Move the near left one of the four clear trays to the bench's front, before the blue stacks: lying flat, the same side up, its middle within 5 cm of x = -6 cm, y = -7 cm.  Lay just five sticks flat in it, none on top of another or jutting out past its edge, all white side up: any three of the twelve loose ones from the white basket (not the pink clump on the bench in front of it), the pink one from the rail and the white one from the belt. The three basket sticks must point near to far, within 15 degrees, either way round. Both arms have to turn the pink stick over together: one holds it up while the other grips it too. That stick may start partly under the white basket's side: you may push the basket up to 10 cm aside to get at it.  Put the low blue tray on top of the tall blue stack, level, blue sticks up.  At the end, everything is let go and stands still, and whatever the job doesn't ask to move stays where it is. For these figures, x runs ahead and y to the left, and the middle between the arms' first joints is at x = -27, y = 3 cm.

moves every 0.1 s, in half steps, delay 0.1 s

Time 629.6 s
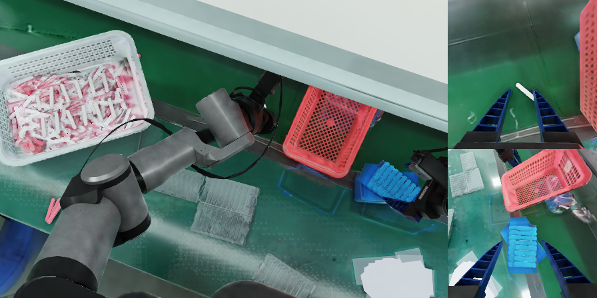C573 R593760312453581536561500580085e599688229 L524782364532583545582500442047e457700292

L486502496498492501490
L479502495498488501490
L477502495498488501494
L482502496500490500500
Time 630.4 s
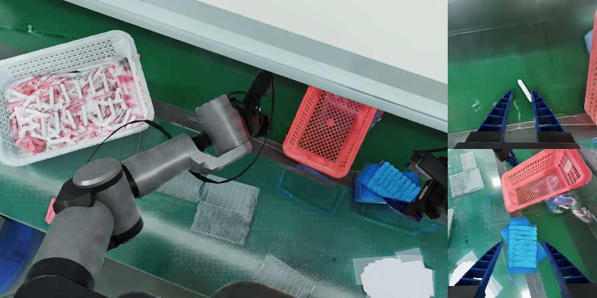C573 R593760312453581536561500580085e599688229 L520782363527584548587500451037e453702291

L485502499500494500500
L487502500
L492502501
L494502500
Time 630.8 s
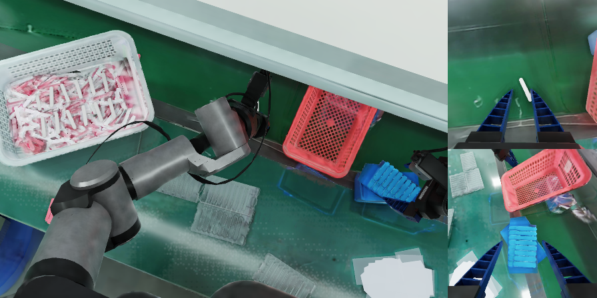C573 R593760312453581536561500580085e599688229 L519782362526583549589500454037e452702291

L494502500
L494502500
L494502502
L494502502
L494502502
L494502502
L494502502
L494502502
L494502502
L494502502
L494502502
L494502502498498501468
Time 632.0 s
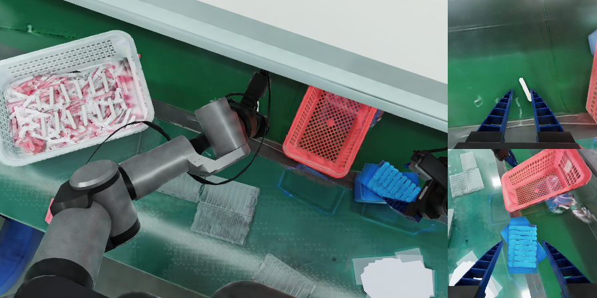C573 R593760312454581536561500580085e599688229 L519782362526583549589500454037e452702291

L494502502498498501468
L501500497500500500480
L504496499
L504494499
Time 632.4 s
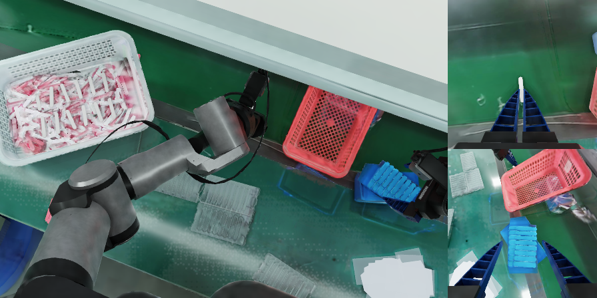C573 R593760312454581536561500580085e599688229 L517782362524584549589500454007e451702291

L502496499
L501496504
L502496506
L502496506
L501496504
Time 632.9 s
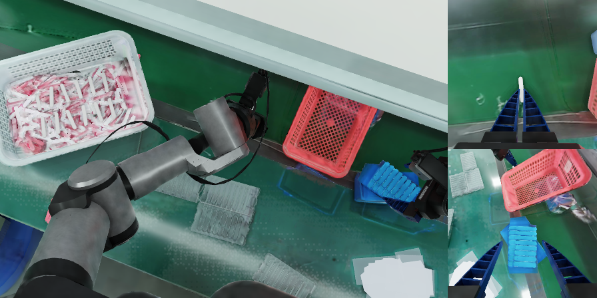C573 R593760312454581536561500580085e599688229 L517782362525584548589500455007e451702291

L501496504
L501496504
L501496504
L501496504
L501496504
L501496504
L503496503
L503496501
L503496501
L503496501e501498502
L502494499498508501500e493496505
L502486495499516503500e484492508
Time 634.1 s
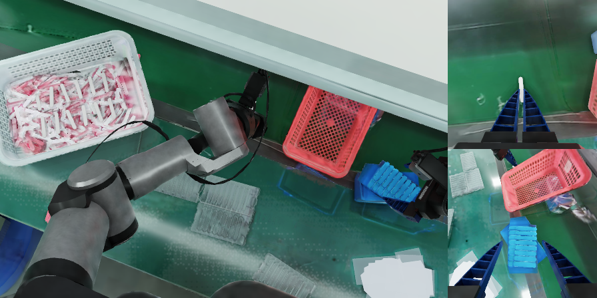C573 R593760312454581536561500580085e599688229 L517782362525584548588500453007e450702291

L502478495499522503500e474488511
L502476489499530503500e469486513
L501470485499536503500e463482515
L499468479499540503500e458480515
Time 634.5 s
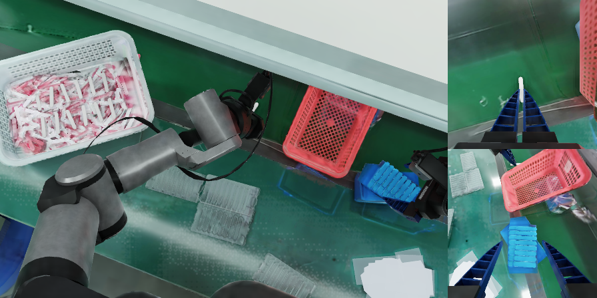C573 R593760312454581536561500580085e599688229 L517778359533586540576501435007e444699294

L499466473498544501500e457478515
L499464466500544500500e456476513
L498462465502544499500e455476512
L498462458502544499500e459476510
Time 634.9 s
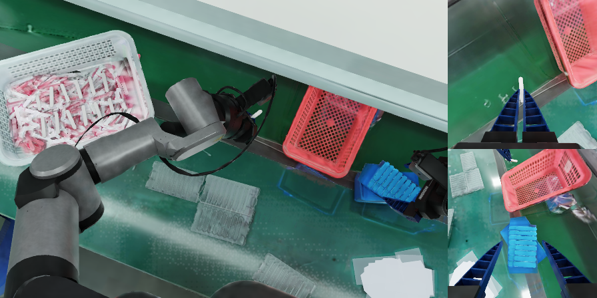C573 R593760312454581536561500580085e599688229 L517771352543586527551502414007e436695296

L497464461501540497500e463476509
L495468462501536497500e468478507
L495474468501530497500e474480505
L497480473501522497500e480486505
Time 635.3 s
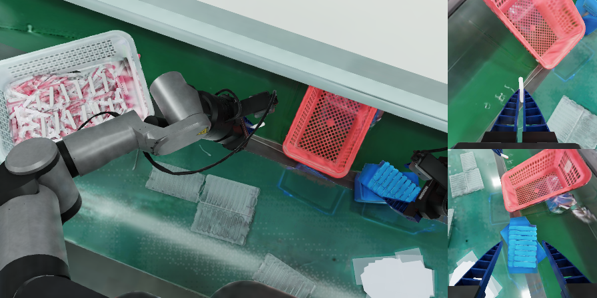C573 R593760312454581536561500580085e599688229 L516766345549586516529502404007e430691298

L499486485502512499500e490492501
L502492495e496496501
L502496499
hold
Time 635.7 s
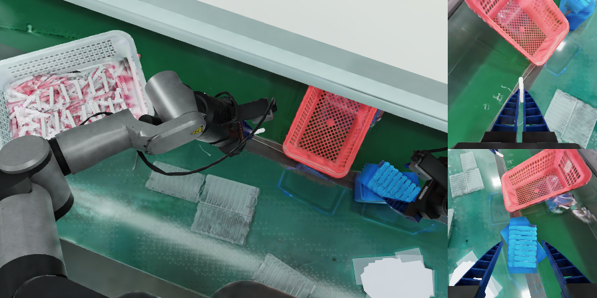C573 R593760312454581536561500580085e599688229 L516764342550585513521502402007e427689298

L503496501
L504496501
L503496501
L503496501
L503496501
L503498501
L503498501
L503498501
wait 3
L504500499500502500500e503500501
L507504491501508502500e507502502
L512510479501514504500e511502502
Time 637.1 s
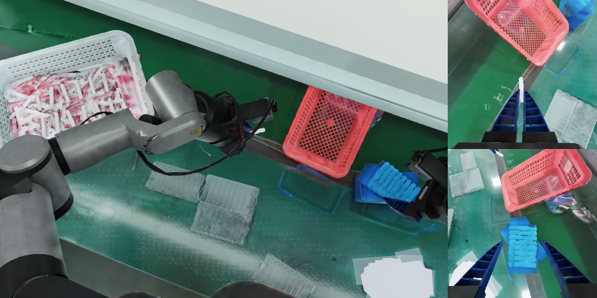C573 R593760312454581536561500580085e599688229 L516764341551585512519503402007e428689298

L516514467499522504500e516504503
L520518455500530506500e522506503
L524522447501534508500e529506503
L525524438501542508500e533506503
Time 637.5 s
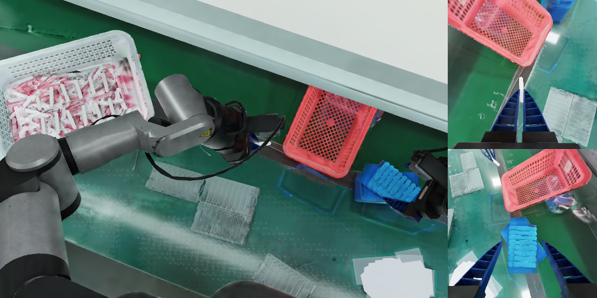C573 R593760312454581536561500580085e599688229 L520767333548588503499504400007e432690299

L527524431501548508500e535506504
L525522427503550508500e539504503
L525520421503556508500e541504502
L522520418502560506500e546504503
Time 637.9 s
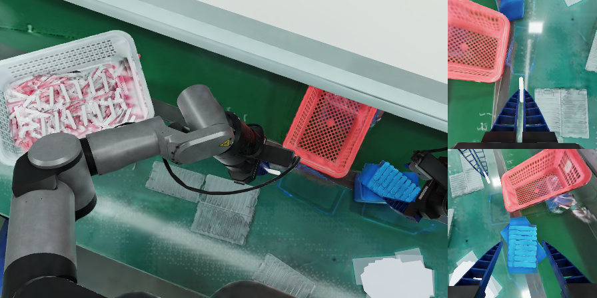C573 R593760312454581536561500580085e599688229 L525772318541590488462505408007e439691299

L521518414501562504500e547502500
L514518414501564504500e549502500
L512514415501566504500e551500499
L509510418499566503500e550498497
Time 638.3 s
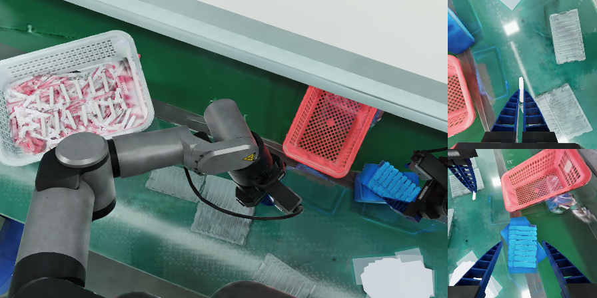C573 R593760312454581536561500580085e599688229 L528775303531591474428505431007e448691299

L504508420498566501500e549498495
L499506426497564499500e545498495
L494504430497562497500e542496494
L493502437497560497500e540494494
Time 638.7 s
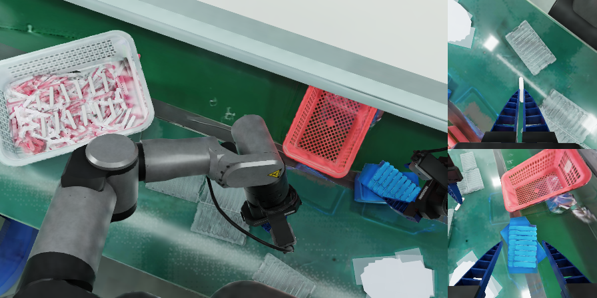C573 R593760312454581536561500580085e599688229 L529776285515590460403505477007e458691298

L490502442497556497500e540494492
L490498448497552497500e537496491
L489498457495548498500e533496492
L489498463495542498500e531494491
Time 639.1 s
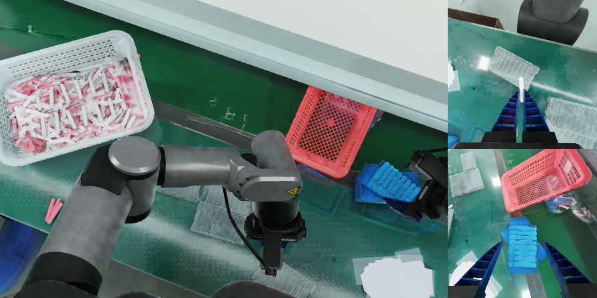C573 R593760312454581536561500580085e599688229 L527776275502589455401508511007e465690297

L490498472495534498500e523496494
L490498478497528499500e520496495
L494498483497520499500e513496495
L496498489497512499500e508498497
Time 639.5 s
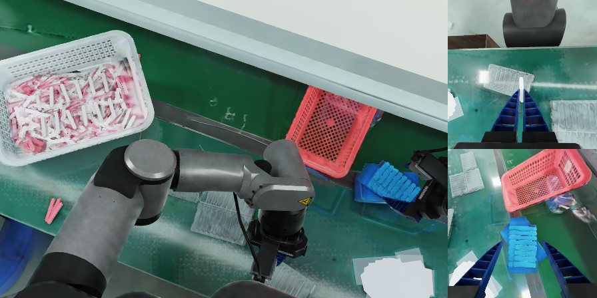C573 R593760312454581536561500580085e599688229 L525776269492588453407510535007e470689296

L497500497e502500499
hold
hold
hold
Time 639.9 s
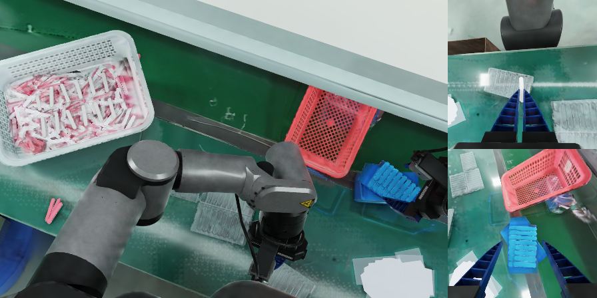C573 R593760312454581536561500580085e599688229 L525776269491588453408511537007e471689295

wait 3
L500506500
L498510501501500502500
L498512501
L498512501e510488503
L498512501501498502500e510484505
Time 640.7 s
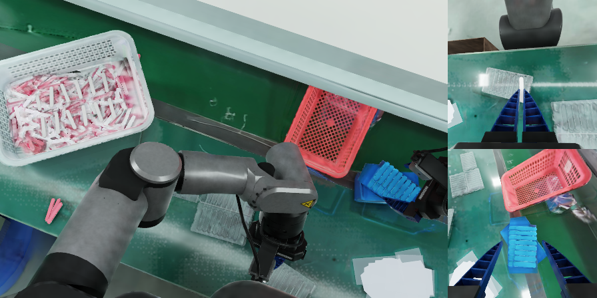C573 R593760312454581536561500580085e599688229 L524778269491588453408510537007e471690295

L496510508
L498510505
L501504502
hold
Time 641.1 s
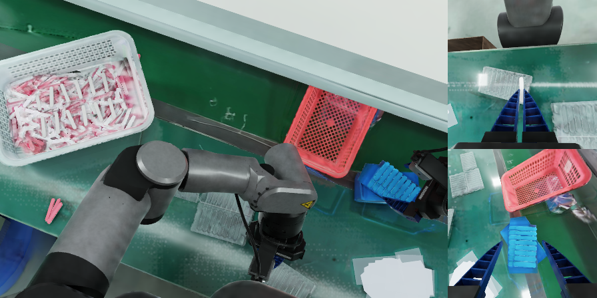C573 R593760312454581536561500580085e599688229 L524779270490588453407509536007e473688295

hold
hold
L502500499500500500507
L502500499500500500507
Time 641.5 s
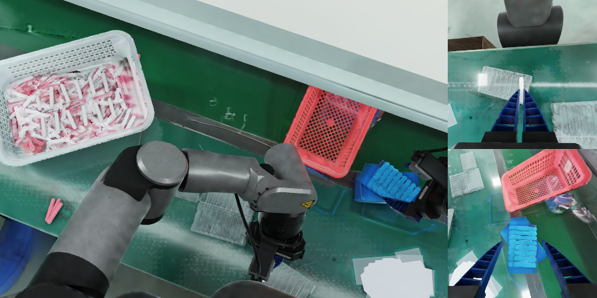C573 R593760312454581536561500580085e599688229 L524779270490588453407509536008e473688296

L499482498500500500505
L500464500
L501472504e497474516
L501490504e501482510
